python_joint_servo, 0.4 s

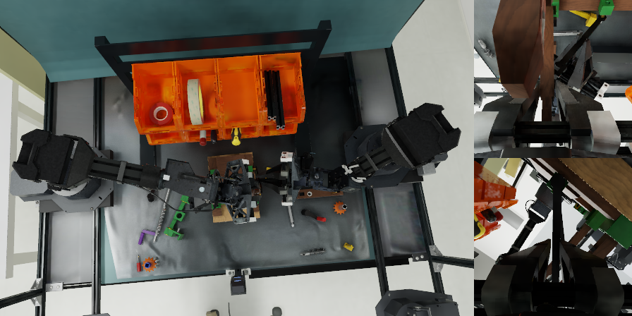R joints 25 12 63 37 -65 134, -53 -88 113, 15 96 -22, -81 -1 -59, 7. L joints -14 18 -8 11 51 159, -103 -65 198, 1 -50 -86, 100 3 -1, 15. Camera -198 -10 1043, 22 -1 -98, -8 -100 0
right.servo_j([0.435, 0.205, 1.097, 0.647, -1.133, 2.335])
right.gripper.move(0.007)
left.servo_j([-0.248, 0.316, -0.134, 0.192, 0.893, 2.767])
left.gripper.move(0.015)

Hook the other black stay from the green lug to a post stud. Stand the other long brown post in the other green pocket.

right.servo_j([0.417, 0.219, 1.066, 0.636, -1.117, 2.328])
right.gripper.move(0.000)
left.gripper.move(0.000)
